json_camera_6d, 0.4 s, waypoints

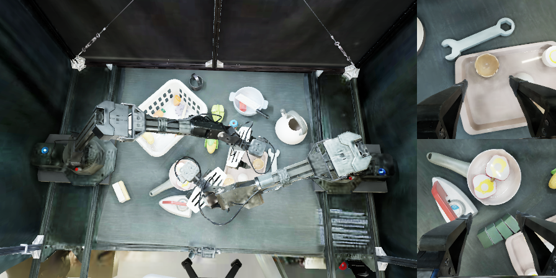R -36 157 935, -36 -2 93, 65 -72 24, 59. L 157 71 1018, 58 47 67, -39 88 -28, 59. Camera 1056, 1 -30 -95
{"right": {"position": [-0.036, 0.157, 0.935], "rotation": [-0.668, -0.693, -0.272, 0.652, -0.721, 0.235], "gripper": 0.059}, "left": {"position": [0.157, 0.071, 1.018], "rotation": [0.718, 0.098, -0.690, -0.386, 0.880, -0.277], "gripper": 0.059}}

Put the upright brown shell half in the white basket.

{"right": {"position": [-0.036, 0.157, 0.935], "rotation": [-0.668, -0.693, -0.271, 0.652, -0.721, 0.235], "gripper": 0.059}, "left": {"position": [0.188, 0.093, 1.054], "rotation": [0.720, 0.099, -0.687, -0.387, 0.879, -0.279], "gripper": 0.059}}
